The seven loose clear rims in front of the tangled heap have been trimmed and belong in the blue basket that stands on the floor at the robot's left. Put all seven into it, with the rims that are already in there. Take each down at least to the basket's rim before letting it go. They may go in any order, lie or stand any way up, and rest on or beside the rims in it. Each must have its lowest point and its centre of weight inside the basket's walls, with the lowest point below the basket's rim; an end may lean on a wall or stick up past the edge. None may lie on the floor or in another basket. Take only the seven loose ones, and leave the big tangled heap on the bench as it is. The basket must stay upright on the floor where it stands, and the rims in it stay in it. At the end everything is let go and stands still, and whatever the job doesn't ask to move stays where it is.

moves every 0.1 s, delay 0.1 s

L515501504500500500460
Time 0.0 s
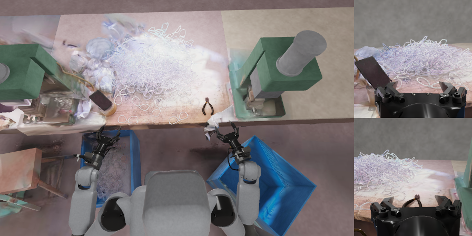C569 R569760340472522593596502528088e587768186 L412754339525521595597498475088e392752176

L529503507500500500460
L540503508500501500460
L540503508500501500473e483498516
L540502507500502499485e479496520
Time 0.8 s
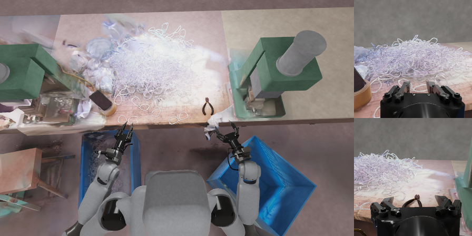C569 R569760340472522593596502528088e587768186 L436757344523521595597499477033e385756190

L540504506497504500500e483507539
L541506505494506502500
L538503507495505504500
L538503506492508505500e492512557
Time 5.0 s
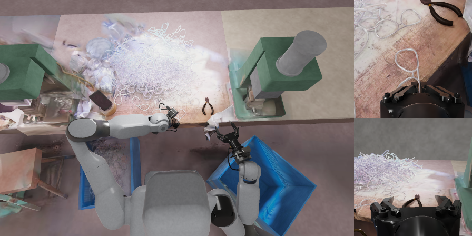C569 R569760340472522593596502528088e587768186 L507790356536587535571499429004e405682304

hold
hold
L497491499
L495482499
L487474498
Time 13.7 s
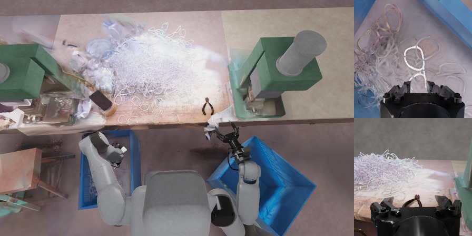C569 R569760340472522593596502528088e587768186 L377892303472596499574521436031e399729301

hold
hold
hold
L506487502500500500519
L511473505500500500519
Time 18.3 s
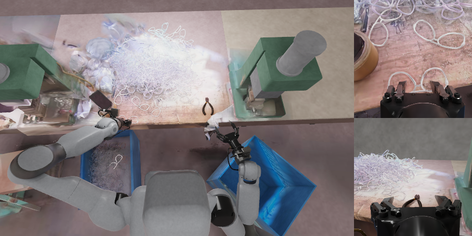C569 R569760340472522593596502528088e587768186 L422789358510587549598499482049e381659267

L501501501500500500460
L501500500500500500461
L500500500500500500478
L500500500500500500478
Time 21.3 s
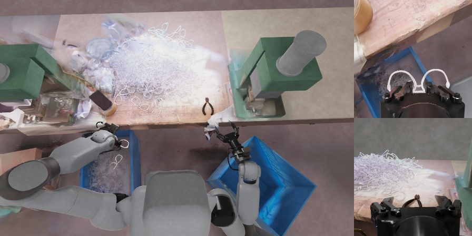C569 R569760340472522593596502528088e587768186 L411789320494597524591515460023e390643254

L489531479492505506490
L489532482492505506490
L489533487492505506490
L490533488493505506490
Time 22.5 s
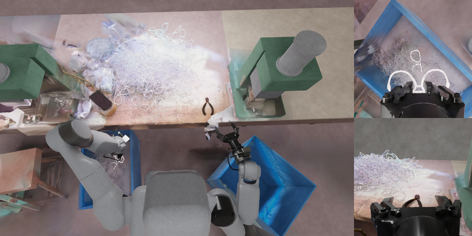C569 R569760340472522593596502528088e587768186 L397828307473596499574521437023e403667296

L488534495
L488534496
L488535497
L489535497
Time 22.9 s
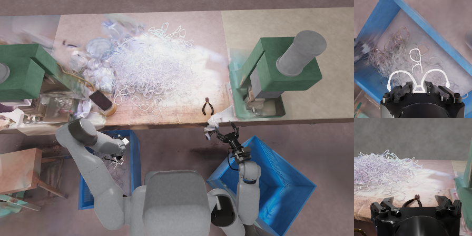C569 R569760340472522593596502528088e587768186 L392842305472596499574521436023e402680301

L489535497e487535502
L489535497e485536499
L489535496
L489535498
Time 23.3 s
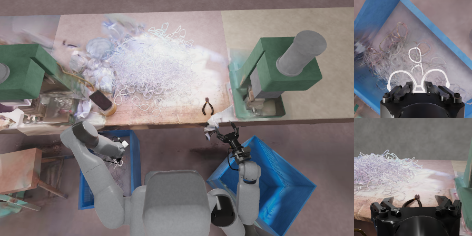C569 R569760340472522593596502528088e587768186 L388856304472596499574521436023e398694303

L489535498
L489534498
L490535498e495534497
L490536499e494535495
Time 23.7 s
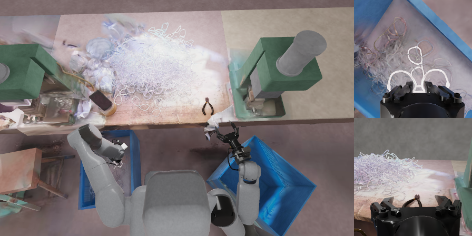C569 R569760340472522593596502528088e587768186 L383870304472596499574521436023e398707303

L490533497
L494520498
L495517499
L497518501
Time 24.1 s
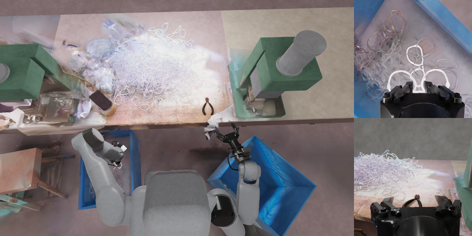C569 R569760340472522593596502528088e587768186 L380881303472596499574521436023e397717302

L496517499
L497514500
L498512500
L499510500
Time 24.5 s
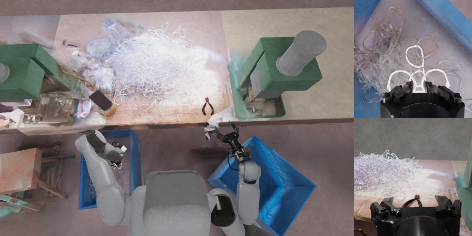C569 R569760340472522593596502528088e587768186 L378887302472596499574521436023e398723301

L499508500e497508496
L499508501e496508495
L499508500
L499506499
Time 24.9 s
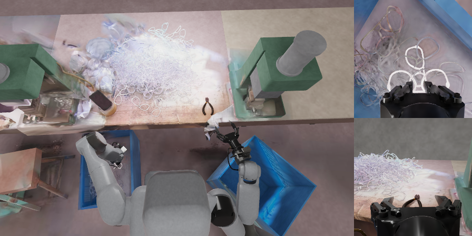C569 R569760340472522593596502528088e587768186 L377890303472596499574521436023e397726300

L500504499500500500523
L501503500500500500523
L501502500500500500520
L501501500500500500506
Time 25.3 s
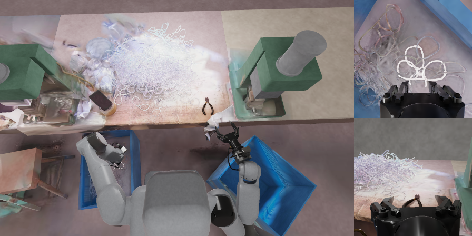C569 R569760340472522593596502528088e587768186 L377891302472596499574521436041e397728300

hold
hold
hold
hold
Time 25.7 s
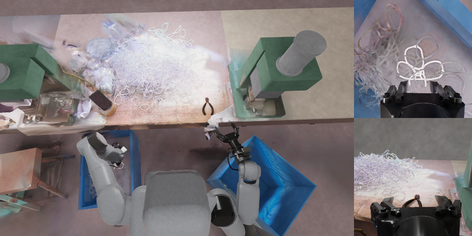C569 R569760340472522593596502528088e587768186 L377891302472596499574521436044e397727300

hold
L508488504500500500488
L515476507500500500487
L525461512501500499491
L530452512
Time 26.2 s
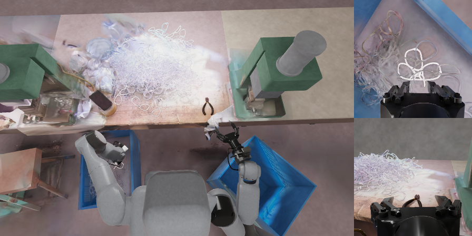C569 R569760340472522593596502528088e587768186 L381885304471596499574521436034e397722301

L533449512501501497500e488453497
L533449512503501495500e484453490
L534449511505501492500
L536449511505502491500
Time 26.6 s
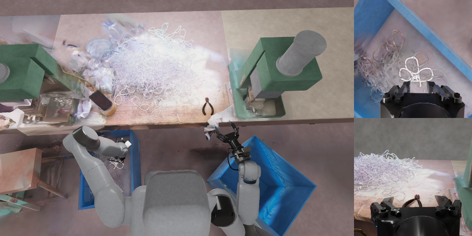C569 R569760340472522593596502528088e587768186 L394865309476597502574520436032e393703300

L534449509505502492500
L534450509505502492500
L534450509505502491500
L534449509505502491500
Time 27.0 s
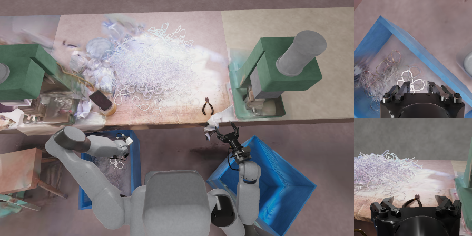C569 R569760340472522593596502528088e587768186 L408844313488599509575515436032e388685292

L534449510505502492500
L535450510505502492500
L535450511505502491500
L535450513505502491500e501465474
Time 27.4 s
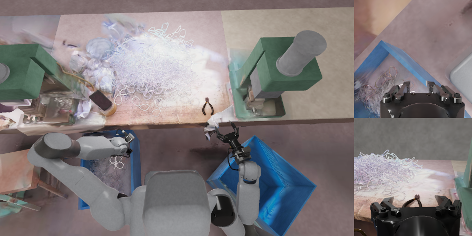C569 R569760340472522593596502528088e587768186 L422824317500599516575510434032e384671282

L534451516506502492500e505466477
L533451517506502492500
L534452520506502492500
L533452525506502492500
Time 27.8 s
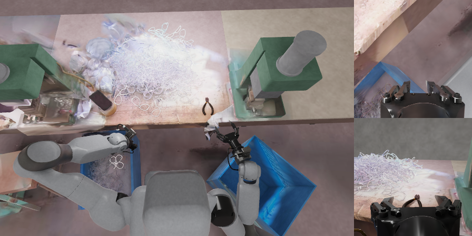C569 R569760340472522593596502528088e587768186 L436804323513597522574506433032e385659272

L532454529506502491500e510478485
L530455533506502491500e513478489
L525457538506502493500
L524459542506502493500
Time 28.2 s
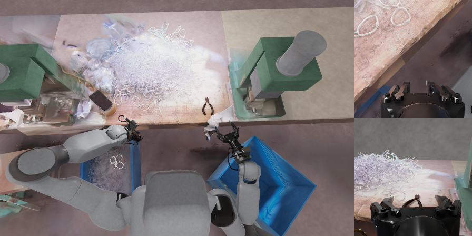C569 R569760340472522593596502528088e587768186 L450786334525593528573501431032e387651266

L519466538506501494500
L514473532505501495500
L511481523503501495500e511492503
L507486520502501496500e513490504
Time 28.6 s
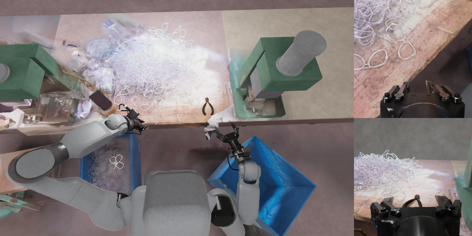C569 R569760340472522593596502528088e587768186 L458773347534588533571499430032e389649265

L501493511
L499497505
L500500500
hold
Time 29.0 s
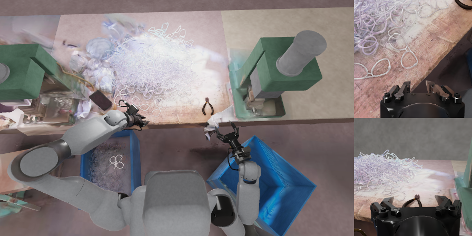C569 R569760340472522593596502528088e587768186 L460771351536587534571498429032e393647267

L508509508
L517517517
L518518516
L517519517
L518521519500500501500
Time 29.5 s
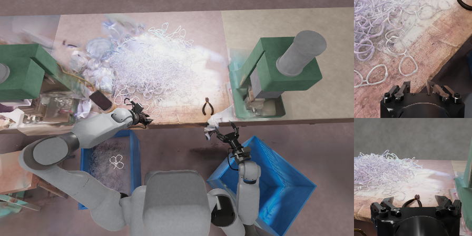C569 R569760340472522593596502528088e587768186 L466777357536587534571498429032e397650276

L516520516
L514519514
L512520513
L510519510
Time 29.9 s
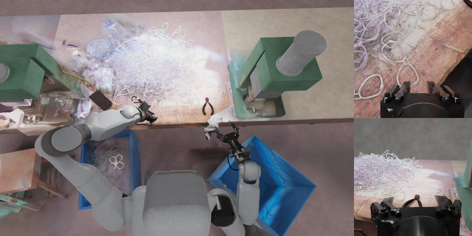C569 R569760340472522593596502528088e587768186 L472785363536587534571499429032e404654286

L507516507
L504510505e499510508
L502506503e497508504
L501502502501500500468
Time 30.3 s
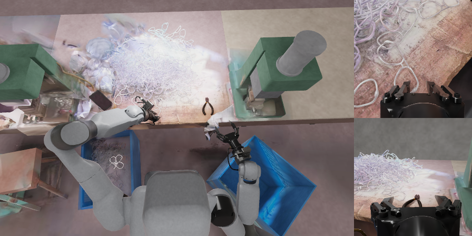C569 R569760340472522593596502528088e587768186 L475790366536587534571499429032e406658291

L500500501501500500468
L500499499500500500479
L500500499
hold
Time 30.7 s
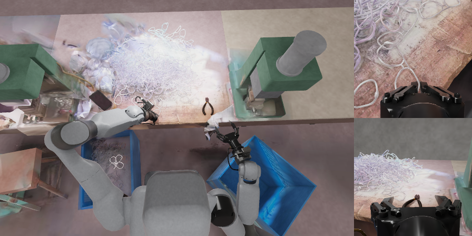C569 R569760340472522593596502528088e587768186 L475791366535587534571499430005e405659291

hold
L493493493
L486486485
L479483480
L478484477
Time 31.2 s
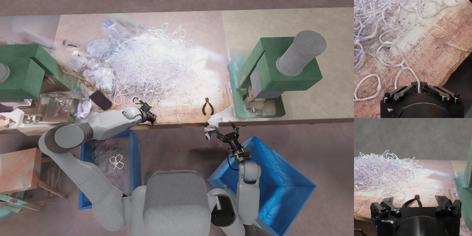C569 R569760340472522593596502528088e587768186 L471787362535587535571499430005e402657287

L479486478e475494471
L487491485e483498481
L485482483
L478469476
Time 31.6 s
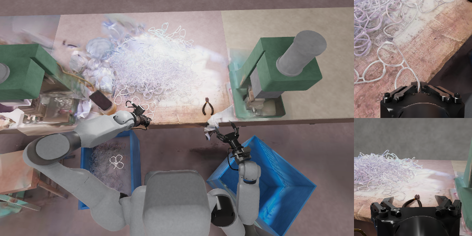C569 R569760340472522593596502528088e587768186 L464782355535587534571499430005e394654277

L485477485
L496492496
hold
hold
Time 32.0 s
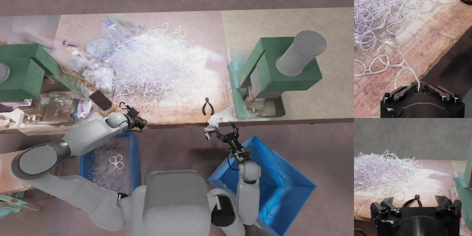C569 R569760340472522593596502528088e587768186 L459775350535587535571499430005e389650267

hold
L493497487498500502496
L486493474496500504496
L483492469495500505496
L483493470495500505496e512477476
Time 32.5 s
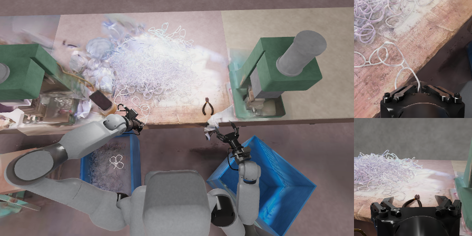C569 R569760340472522593596502528088e587768186 L455774343532590531571499430005e389648263

L483493470496500505496e518474477
L479495470496500506496
L479497469495500506496
L480498470495500505496e517481480
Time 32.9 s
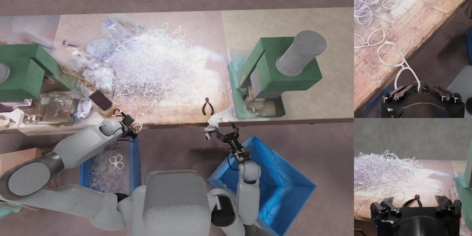C569 R569760340472522593596502528088e587768186 L447772331524594525571500430005e393640253

L479501471495500505496e523479484
L474505472495499506496
L476506472495499506496
L477510474495500505496e521486497
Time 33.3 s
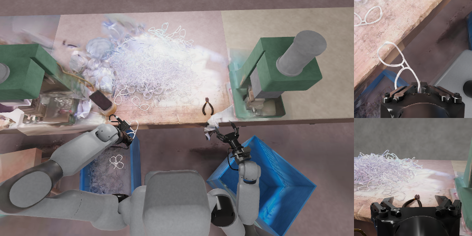C569 R569760340472522593596502528088e587768186 L438773319517597518571500430005e399634247

L477514476495500505496e525486504
L473516476494499507496
L477520479494499506496
L477524482495500505496
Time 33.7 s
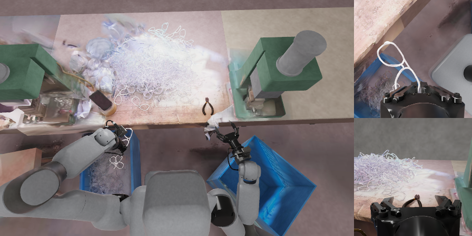C569 R569760340472522593596502528088e587768186 L428778310509599511571501430005e405631248

L478526483495500505496e508503525
L480528485494499505496e510505532
L480530487494500506496
L481530489494500505496
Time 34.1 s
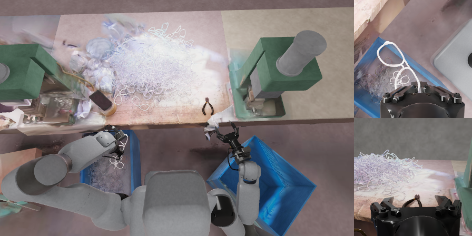C569 R569760340472522593596502528088e587768186 L419789304501600504571502430005e407633258

L482531490494500505496
L482533493495500506496
L485533494495500505496
L487533494495500505496
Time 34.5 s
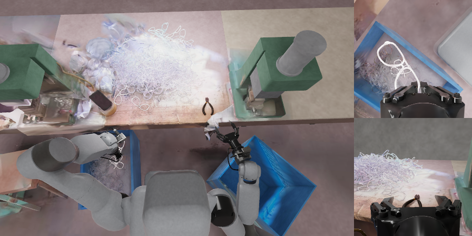C569 R569760340472522593596502528088e587768186 L411802301493600497571502430005e407641272

L486534496495500505496
L487534496494500505496
L487534497497500503496
L488535498
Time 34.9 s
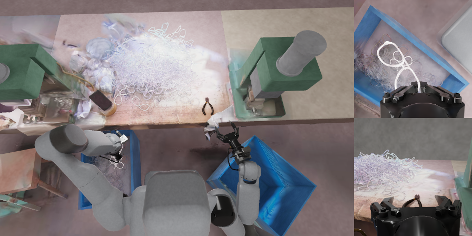C569 R569760340472522593596502528088e587768186 L405816299486599490571503429005e407652286

L488535497
L487535497
L488535498e482535511
L489535498e480535507
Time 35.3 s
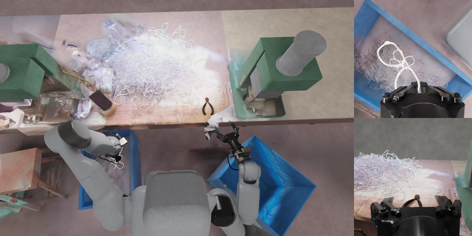C569 R569760340472522593596502528088e587768186 L400829298486599490571503429005e403665294

L490535499
L490535500
L490535500
L490536499e485537503
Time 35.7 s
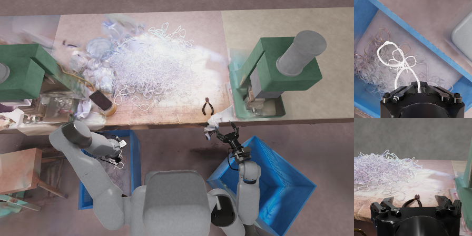C569 R569760340472522593596502528088e587768186 L396843298486599490571503429005e398678298

L490536499e484537500
L491536499
L491536501
L491536500
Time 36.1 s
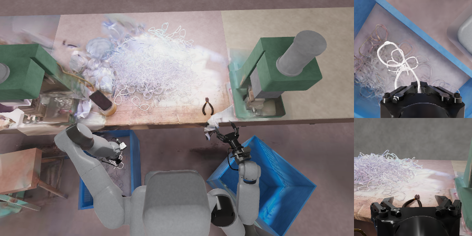C569 R569760340472522593596502528088e587768186 L392858298486599490571503429005e394693299

L491536500
L492536500e495536498
L491536500e494536496
L492534499
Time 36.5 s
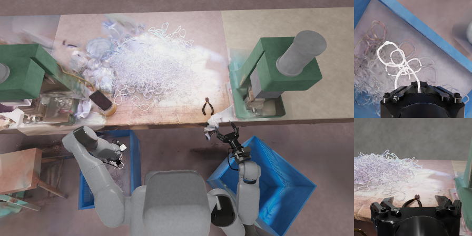C569 R569760340472522593596502528088e587768186 L389872298486598490570503429005e394706301

L495521500
L496517501
L497518502
L497518500
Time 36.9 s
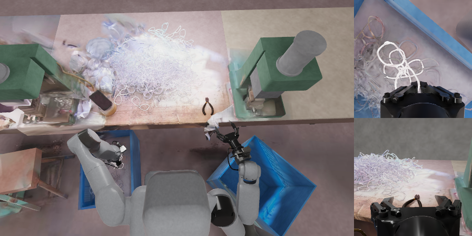C569 R569760340472522593596502528088e587768186 L386881298486598490571503430005e394715300

L498515500
L498512501
L499509501
L499508501e497508496
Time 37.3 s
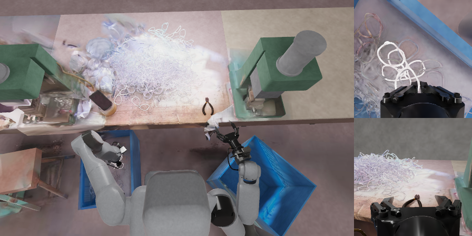C569 R569760340472522593596502528088e587768186 L385887298486598490571503429005e395721300

L500508501e497508496
L499508499
L499506500
L500504500500500500528
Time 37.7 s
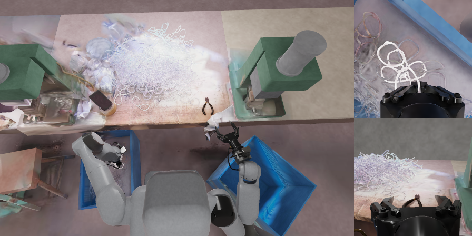C569 R569760340472522593596502528088e587768186 L384890297486598490571503430005e394724299

L501503501500500500528
L501502501500500500522
L501501501500500500507
hold
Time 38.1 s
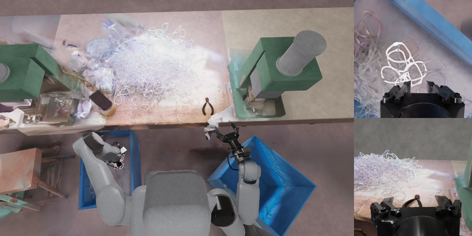C569 R569760340472522593596502528088e587768186 L384891298486598490571503429031e395725299

hold
hold
hold
hold
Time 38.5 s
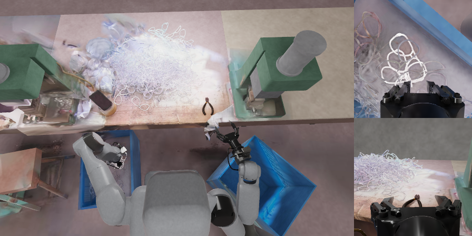C569 R569760340472522593596502528088e587768186 L385891298486598490571503429032e395724299

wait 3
L506486503
L511473506
L517458512
L520448511
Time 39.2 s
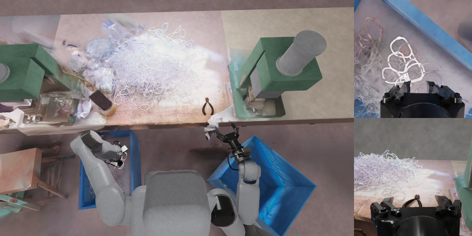C569 R569760340472522593596502528088e587768186 L388884299486598489571503429032e394718300

L524444513e490450495
L524444512e493451493
L526445513
L526445513
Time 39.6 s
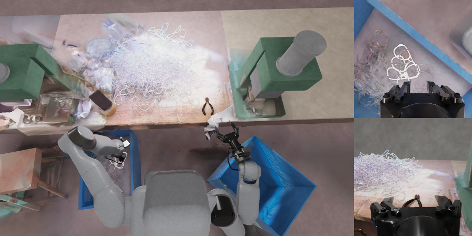C569 R569760340472522593596502528088e587768186 L397862304485598489571503430032e392698299

L525445512
L525445512e519448498
L526446514503500498500e521446494
L524445514504500497500
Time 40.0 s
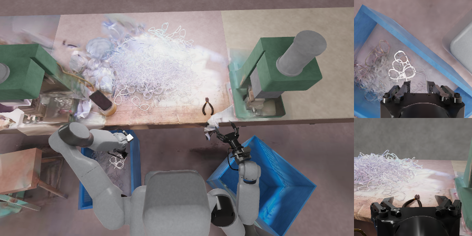C569 R569760340472522593596502528088e587768186 L408839308487599490571502430032e395679296

L524446512506498494500
L526447514509497492500
L527448515510497492500e507452466
L528448518510497492500e514453468
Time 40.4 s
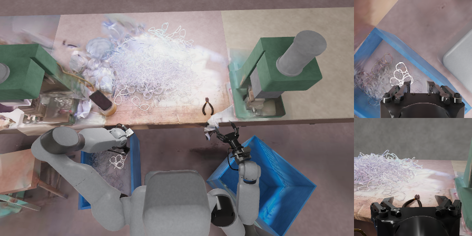C569 R569760340472522593596502528088e587768186 L419818314496600499574502433032e395661285

L523449523509498493500
L523451527510498492500
L523453533510497492500e509473471
L523455536510497492500e514475477
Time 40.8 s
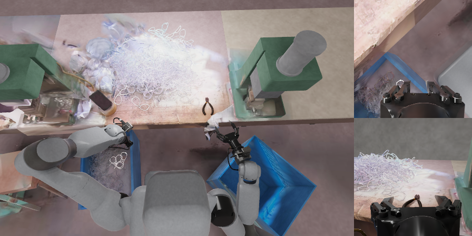C569 R569760340472522593596502528088e587768186 L430797323508599512577501436032e397647272

L516458542510497493500
L515460545510497492500
L515461549511497492500
L514462550510497492500e504494494
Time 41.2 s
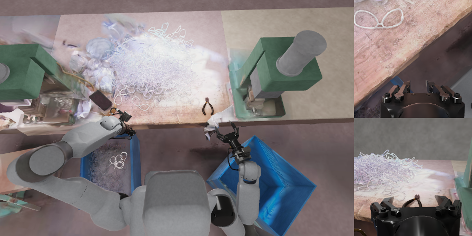C569 R569760340472522593596502528088e587768186 L438781340519595525580500439032e399641265

L513463550510497492500e505495498
L510463551511497493500
L507474535507498495500
L504485521504499497500
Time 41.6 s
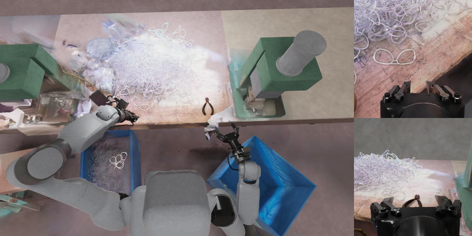C569 R569760340472522593596502528088e587768186 L444766359528588538582499443032e400640264

L501495508
L500499503
hold
hold
